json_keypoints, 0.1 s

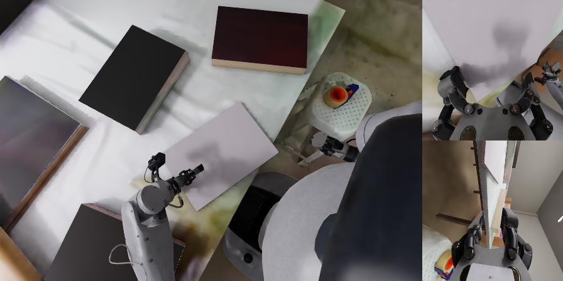R 32 -320 54, 97 7 -25, 25 2 97, 38. L 357 18 40, -17 -56 -81, -38 -72 57, 121. Camera 260 33 877, 11 -19 -97, -86 -51 0
{"right": {"points": [-83.7, -328.7, 83.6, 25.0, -321.1, 25.6, 39.4, -319.8, 81.8]}, "left": {"points": [377.3, 84.5, 137.3, 329.7, -32.9, 80.0, 383.8, 68.7, -0.8]}}

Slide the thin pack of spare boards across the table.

{"right": {"points": [-83.7, -328.5, 83.6, 25.0, -321.0, 25.4, 39.5, -319.7, 81.9]}, "left": {"points": [364.7, 66.5, 137.9, 317.8, -51.8, 82.0, 370.4, 49.5, 0.0]}}
